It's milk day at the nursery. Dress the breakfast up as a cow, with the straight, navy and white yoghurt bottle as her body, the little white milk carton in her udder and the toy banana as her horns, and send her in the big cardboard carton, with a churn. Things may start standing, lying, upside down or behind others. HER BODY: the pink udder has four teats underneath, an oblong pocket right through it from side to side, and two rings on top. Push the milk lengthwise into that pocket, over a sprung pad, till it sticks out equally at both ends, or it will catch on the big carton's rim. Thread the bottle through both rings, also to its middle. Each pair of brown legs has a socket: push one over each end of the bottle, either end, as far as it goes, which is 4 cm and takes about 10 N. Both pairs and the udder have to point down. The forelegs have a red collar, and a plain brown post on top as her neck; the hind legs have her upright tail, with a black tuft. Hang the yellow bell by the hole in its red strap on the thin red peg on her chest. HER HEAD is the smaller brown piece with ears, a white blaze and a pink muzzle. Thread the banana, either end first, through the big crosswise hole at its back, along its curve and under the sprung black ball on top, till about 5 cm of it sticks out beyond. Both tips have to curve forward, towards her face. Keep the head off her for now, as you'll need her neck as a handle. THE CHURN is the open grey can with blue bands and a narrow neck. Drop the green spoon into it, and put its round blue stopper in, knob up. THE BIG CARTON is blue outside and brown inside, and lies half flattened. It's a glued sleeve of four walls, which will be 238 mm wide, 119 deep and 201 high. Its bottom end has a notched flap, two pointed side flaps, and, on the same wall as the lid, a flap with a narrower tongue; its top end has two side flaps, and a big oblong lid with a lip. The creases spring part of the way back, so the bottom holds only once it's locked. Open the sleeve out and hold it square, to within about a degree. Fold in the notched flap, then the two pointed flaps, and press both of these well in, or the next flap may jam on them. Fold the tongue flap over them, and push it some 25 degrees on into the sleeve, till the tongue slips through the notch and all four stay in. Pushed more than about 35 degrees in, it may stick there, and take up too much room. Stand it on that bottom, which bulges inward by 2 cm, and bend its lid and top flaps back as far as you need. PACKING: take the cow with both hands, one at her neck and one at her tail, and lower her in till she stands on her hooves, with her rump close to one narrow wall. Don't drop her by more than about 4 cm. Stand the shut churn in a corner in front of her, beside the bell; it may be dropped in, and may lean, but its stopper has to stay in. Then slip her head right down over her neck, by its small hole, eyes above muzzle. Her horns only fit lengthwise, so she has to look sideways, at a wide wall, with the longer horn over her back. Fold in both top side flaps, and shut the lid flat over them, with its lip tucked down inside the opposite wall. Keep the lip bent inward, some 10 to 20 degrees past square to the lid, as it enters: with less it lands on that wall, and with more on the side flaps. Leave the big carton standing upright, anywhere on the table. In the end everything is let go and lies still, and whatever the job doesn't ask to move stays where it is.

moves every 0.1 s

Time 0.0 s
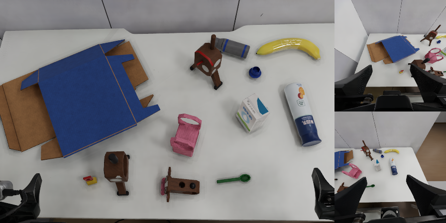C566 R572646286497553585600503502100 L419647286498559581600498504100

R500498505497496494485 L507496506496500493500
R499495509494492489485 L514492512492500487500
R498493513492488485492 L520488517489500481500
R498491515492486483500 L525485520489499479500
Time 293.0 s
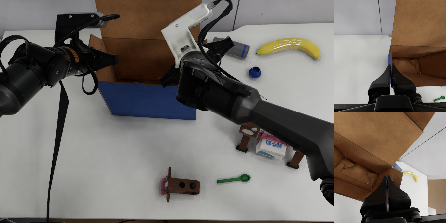C566 R508654355504570572587462532000 L450657358509582556600491497003

R514499499 L500501499499500480498
R514499500 L500502499498500479498
R514499500 L500502499498500479498
R514499499 L501502498498500478498
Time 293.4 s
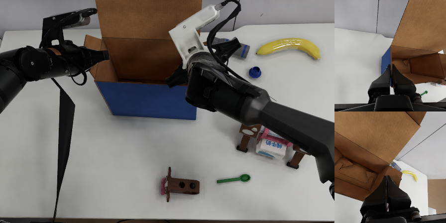C566 R511655354503570572587463533000 L449657359527579555595469497003

R514500499 L501503498498501478498
R514500499 L501503498498501478498
R515501499 L501502498498501477498
R515501500 L502502498498502477498
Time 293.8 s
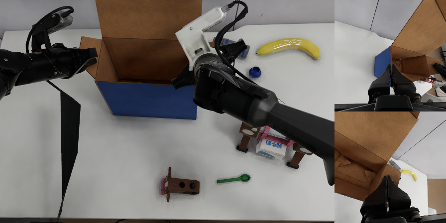C566 R514656354503570572587463533000 L448657359544571554585448498003

R515502500 L502502498499502477498
R514503500 L502501499499501477498
R514504500 L502501499499501478498
R515506500 L497501499499501485524
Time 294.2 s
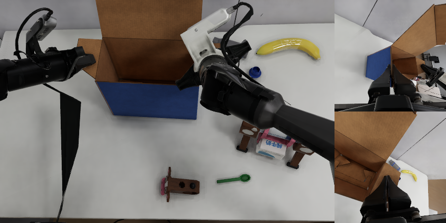C566 R516657354501569572587464533000 L447658359561559553570428500006

R515507499 L491500499500501491524
R515507499 L487499500501501496516
R514508499 L486496502502501497500
R513506499 L488496502
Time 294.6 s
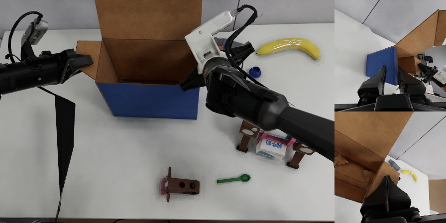C566 R518658354500569573587464533000 L444659357565556551566424500025

R511505499 L488498503
R510503498 L488499505
R509502498 L488500506
R509495496 L487501506
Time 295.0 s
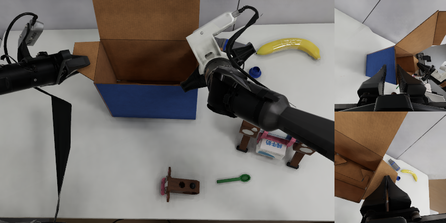C566 R518658354500569573587464533000 L443660357566555551564423499025

R509487494 L486502506
R508481492 L492496505502499498500
R507477491 L498489505502499495500
R505475490 L502483504501499493500
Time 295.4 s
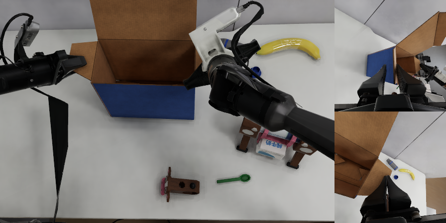C566 R520654353503569573587463532000 L441660357566555551563423500026

R503474489 L504478504501500491500
R503482492 L499474503502500495500
R503489494 L495473502503500499500
R503495496 L492475501504500502500
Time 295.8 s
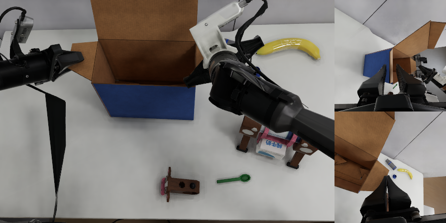C566 R521649351503569573587463532000 L440656358567553551561421502026

R502496496 L492478500504501502500
R502495497 L494480500503501502500
R501495497 L495481500503501502500
R502495497 L495481500503501502500
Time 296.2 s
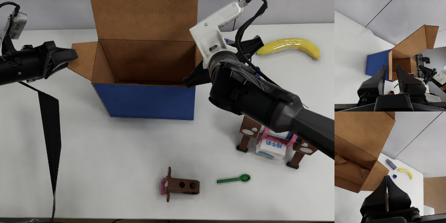C566 R520649351503569572587463532000 L437653358565556551564423502026

R502496497 L495482500504501502500
R502496497 L495482500504501502500
R502496497 L497484500503501501500
R502496497 L499486500503502500500
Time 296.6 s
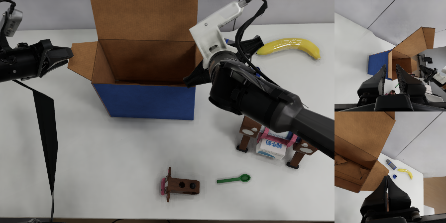C566 R520649351503569573587463532000 L435651357564557552566425502026

R502496497 L501488501503502499500
R502496497 L502488501503501499500
R502496497 L501489501503501499500
R501497498 L501489502504501499500
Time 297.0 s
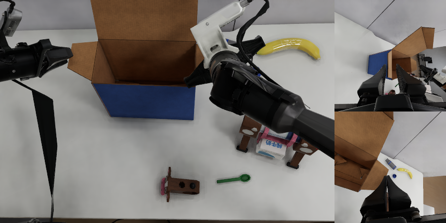C566 R521648351503569572588463531000 L435651357564557551566425502026

R500498499 L501489502504501499500
L501489502504501500500
L501489501504501500500
L501489502504501499500
L501489502504501499500
L501490501504501499500
L501489501504501499500
R502488511499504503540 L497477497503501500500
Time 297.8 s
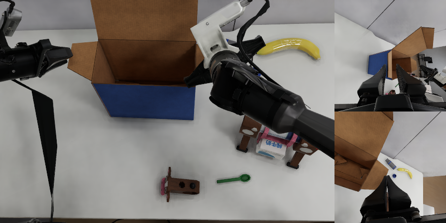C566 R521648351503569572588464531006 L435650357564557551566425502026

R504476522498507506540 L493465492503501499500
R508470529496510507529 L504465487504503500500
R513474531494511507510 L517472483504504500500
R513480527493510505500 L524480483504505500500
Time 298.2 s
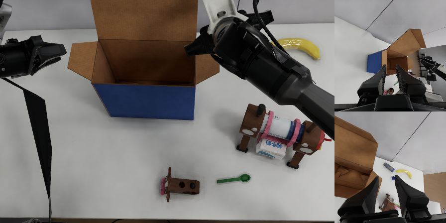C566 R523636359504571570594473522040 L436643353564557552566425500026

R523493517491506503500 L533489481504506501515
R532502509489504501500 L538495481505506502515
R539508504488502500500 L540498482506506504507
R540512497488500499500 L539500484507506505500
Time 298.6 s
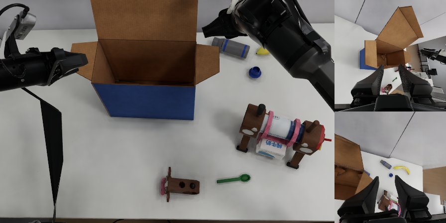C566 R533635362506579561595477520040 L449643346567557548568427492040

R539514490489498499500 L539501485508507506500
R539516485490497499500 L539503485509508506500
R526513488493498500500 L526501490508505505500
R524514487494498501500 L526502490508505505500
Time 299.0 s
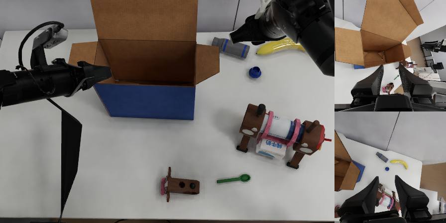C566 R544639358505585553595479524040 L460645340566559546572433483040

R525514485493498501500 L530502489509506505500
R529516482493496501500 L537504487510508506500
R530516481493496502500 L539504486510508507500
R528516479494496503500 L539504486510508507500
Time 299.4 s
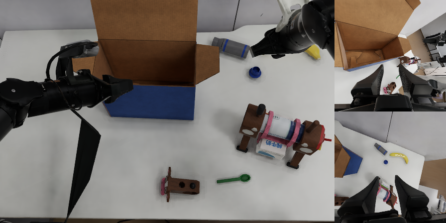C566 R553643351502589545594483529040 L472649335566561544575440471040

R525514480495497504500 L538504487510507506500
R524514477496497506500 L538505486509507506500
R524515474497496507500 L538506486509508507500
R523516473497496507500 L538508487508508507500
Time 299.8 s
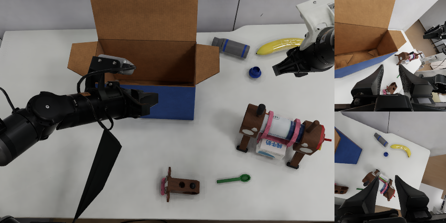C566 R561647343496592540594490533040 L484651330566562543575449459040

R520516471499496508500 L537509487508508507500
R518516469500497509500 L538507487508508507500
R518516468502497510500 L539505487508509506500
R511511480502499507500 L527499494506506504500
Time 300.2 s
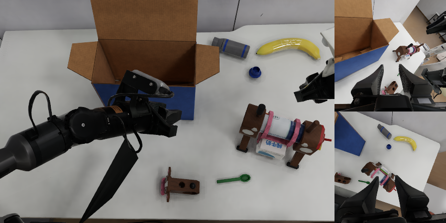C566 R568652329484592537593501537040 L497657322564566540574460446040

R509511480505500507500 L525498494505506503500
R509513475508501508500 L527497493505507504500
R510515470509501509500 L531498490505509504500
R508517471514502509500 L534500488506511506500
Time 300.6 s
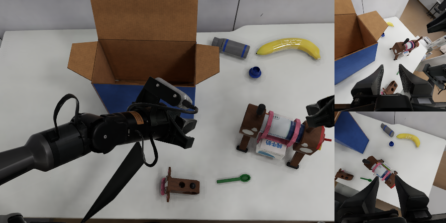C566 R570656320476587543593507537040 L506659318563569536571467438040

R506518473518504509500 L536501485507512507500
R506517479521507506500 L539501483508513508500
R506515485522509503500 L540502481509514509500
R505509494515507500500 L527500488506509506500
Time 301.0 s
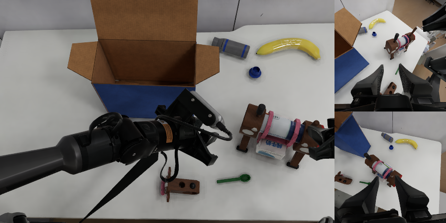C566 R571661312473574562594506533040 L517662312561572533564480426040

R507510497514508499500 L528499488508508505500
R509512496515511498500 L532498487509508505500
R508510497511509498500 L540496487512509504500
R505506500506505499500 L542494491513508504500
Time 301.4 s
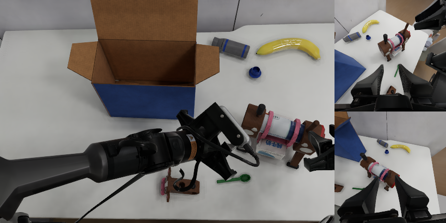C566 R572663310480565574596499527040 L526663308559573534558491419040

R504502502502503500500 L535492505511504502500
R504503501501503501500 L528491517507501500500
R504503500500503501500 L520491525504498499500
R503503500 L515492527502497499500
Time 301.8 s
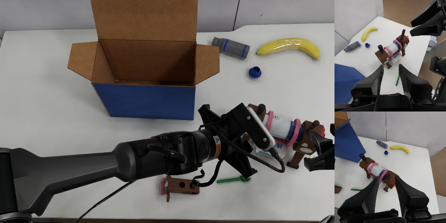C566 R573663311481563575597498526040 L537662311559571539555501416040

R503503500 L508493520501497499500
R503503501 L506494518500497499500
R503503501 L506494517500497499500
R503503500 L507493517
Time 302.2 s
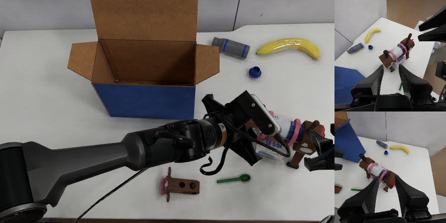C566 R573663311481563575597498526040 L539662317558570541557502418040

R502503500 L505493513
R502503500 L504493511500498499500
R503503500 L504493510
R503503500 L504493511
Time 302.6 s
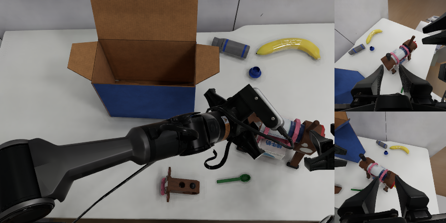C566 R573663311481563575597498526040 L540662320557570542558502419040

R502503500 L504493511500498499500
R502503501 L504493511
R502503501 L504494511499498498500
R502503500 L503494508
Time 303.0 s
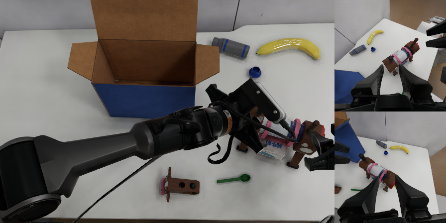C566 R573663311482563575597498525040 L541662323556571543559502419040

R502503500 L502494505
R502503500 L502493503
R502503500 L502493502
R502503501 L501494502
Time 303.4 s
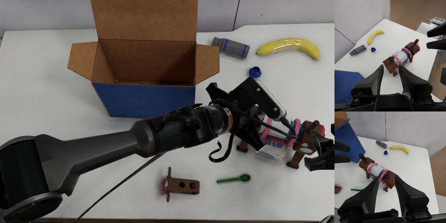C566 R573663311482563575597498525040 L541662323557570543559501420040

R502503501 L501495502
R502503500 L501495502
R502503500 L501495502
R502503500 L500496502
R502503500 L500496502
R502503500 L500496501
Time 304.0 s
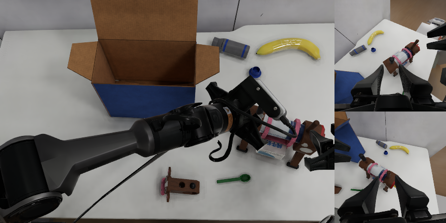C566 R573663311482563575597498526040 L541661324557570543560501420040

R502503501 L501497501
R502503501 L501496501
R502503500 L501496501
R502503500 L500497500
R502503500 L500497500
R502503500 L500497501
R502503500 L500497500
R502503501 L500498500
R502503501 L500497500
R502503500 L500497500
R501507505 L504501503
R500511510500502501500 L508505505
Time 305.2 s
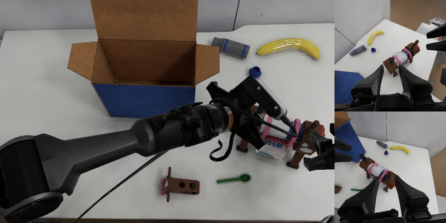C566 R572663311481563575596497527040 L542662324557570543560501420040

R500514513500503501500 L511508507
R501516514499504501500 L512509507
R502515512499504501500 L511507507
R502514510498503501500 L510504507
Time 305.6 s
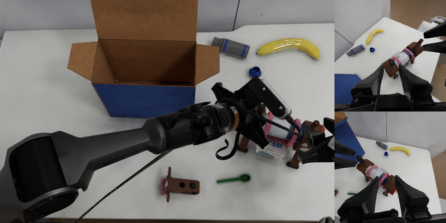C566 R571666316481562576596497526040 L545666326555572543560501420040

R502513508498503501500 L509502506
R502512507498503501500 L509500506
R502512506498503501500 L509500505
R501512505498502501500 L509499505
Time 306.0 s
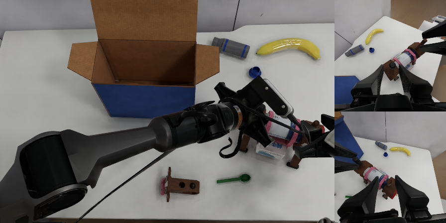C566 R571668318482562576597497526040 L546669327555572543560501420040

R502511503498502501460 L508499505
R502509500498502501460 L508499505
R503506499498502501475 L507497503501500497460
R501504498498502501489 L506495502501500497460
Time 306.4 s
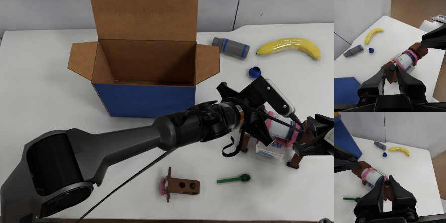C566 R572668319483562577597497525012 L548670328555572543560501420020

R500504498498502501490 L505492502501500497476
R500504498497501501490 L504490502501500498485
R500504498497501501490 L504490502501500498485
R500504498497501501490 L504489502501500498485
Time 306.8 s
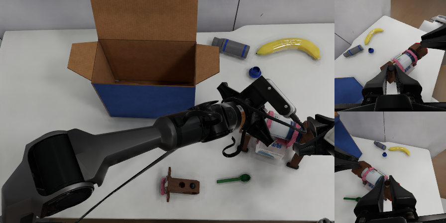C566 R572668319483563576597497524012 L548670328555572543560501420016

R500503498 L504489502
R499503498 L504488502501500497490
R499503498 L504487501501500497490
R499502499 L504487501501500497490
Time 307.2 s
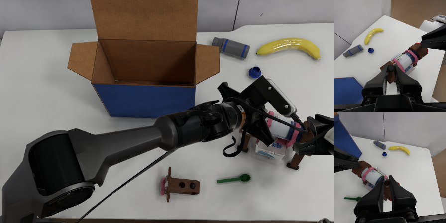C566 R572668319483563576597498524012 L548670328555572542560501420016

R499501499 L504486501502500497490
L504486501502501497490
R499500499 L504485501501500497490
L505485501501500497490
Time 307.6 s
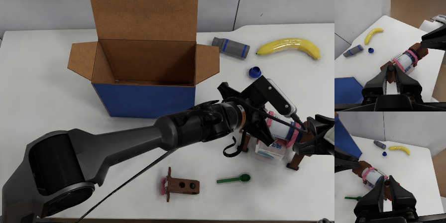C566 R572668319483564575597498523012 L548670328555572542560501420016

L505484501501500497490
L505483501502500497490
L505484501502501497490
L505484501502501496490
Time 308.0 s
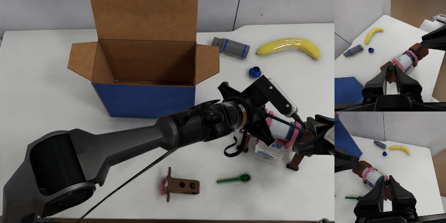C566 R572668319483564575597498523012 L548670328554573542560502420016

L505484501502501496490
L504484501502500496490
L505484501502500496490
L505484501502500496490
L505484501501500496490
L505484501501500496490
L504484501502500496490
L504484501502501496490
L505484501502501496490
L505484501502500496490
L504484501502500496490
R499499500 L504488501502501496490
L503491501502501495490
R500499500 L503491501502501495490
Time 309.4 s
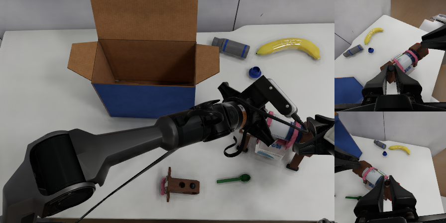C566 R572668319483564575597498523012 L548670328554572542560501420016

L503491501502500495490
L503490501502500496490
L503490502502500496490
L503490502502501496490
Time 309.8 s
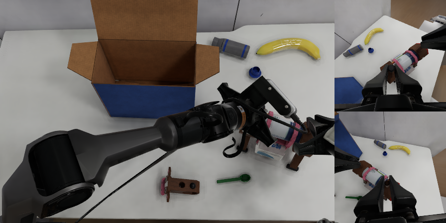C566 R571668319483564575597498524012 L548670328555572543561501420016

L503490501502501496490
L503489502502501496490
L503490502502501496490
L504489501502501497490
L504489502502501497490
L504488502502501497490
L504487502502501497490
L504487502502501496490
L504486502502501497490
L505486502502501497490
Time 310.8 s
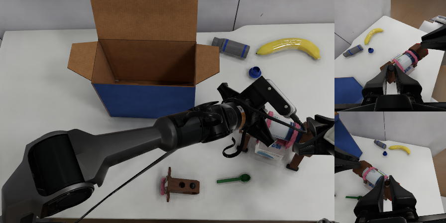C566 R571668319483564575597498524012 L548670328555572543560501420016

L505485502502501497490
L505484502502501497490
L505484502502500496490
L505483502502500496490
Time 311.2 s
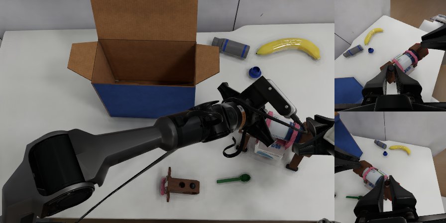C566 R571668319483564574597499524012 L548670328555572542560502420016

L505482502502500496490
L506482502502500496490
L506481502502500496490
L506480502502500495490
